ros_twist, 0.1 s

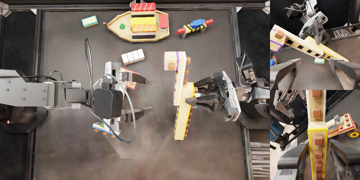R 15 -134 237, 4 99 -14, 79 -12 -61, 31. L 8 -19 288, -1 -95 -32, -98 7 -19, 54. Camera -29 15 697, 13 0 -99, -1 -100 0

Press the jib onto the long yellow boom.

right_twist: {linear: {x: 0.020, y: -0.021, z: -0.030}, angular: {x: -0.30, y: 0.38, z: -0.14}}
right_gripper: {position: 0.000}
left_twist: {linear: {x: -0.023, y: 0.003, z: 0.002}, angular: {x: 0.16, y: -0.37, z: -0.19}}
left_gripper: {position: 0.055}
